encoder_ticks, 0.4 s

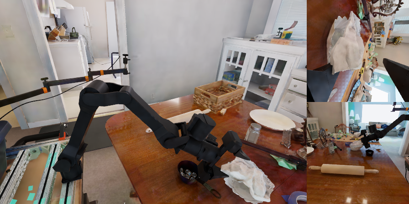R joints -22 117 71 23 6 -89, 523 -235 114, 80 -44 -40, 36 -17 92, 83. Camera 151 -478 524, 30 84 -46, 94 -33 1
1794,3385,2855,2309,2115,1039,83

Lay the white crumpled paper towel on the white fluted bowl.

1799,3334,2813,2253,2116,1045,84
